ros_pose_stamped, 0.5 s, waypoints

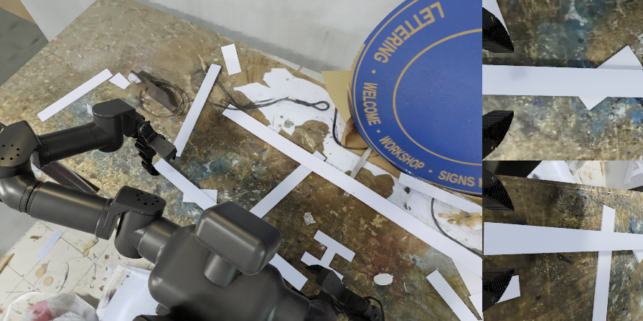R 135 -189 57, 11 64 -76, 98 -18 0, 71. L 251 408 71, -3 -18 -98, -99 17 0, 71. Camera -52 -77 1133, 38 21 -90, 48 -87 0
right_pose: {position: {x: 0.1349, y: -0.1894, z: 0.0569}, orientation: {x: -0.722, y: -0.600, z: -0.264, w: 0.222}}
right_gripper: {position: 0.0707}
left_pose: {position: {x: 0.2505, y: 0.4078, z: 0.0705}, orientation: {x: 0.642, y: -0.762, z: 0.060, w: 0.070}}
left_gripper: {position: 0.0710}

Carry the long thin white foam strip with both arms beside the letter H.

right_pose: {position: {x: 0.1354, y: -0.1988, z: 0.0699}, orientation: {x: -0.722, y: -0.601, z: -0.265, w: 0.218}}
right_gripper: {position: 0.0718}
left_pose: {position: {x: 0.2515, y: 0.4092, z: 0.0855}, orientation: {x: 0.641, y: -0.762, z: 0.060, w: 0.069}}
left_gripper: {position: 0.0721}
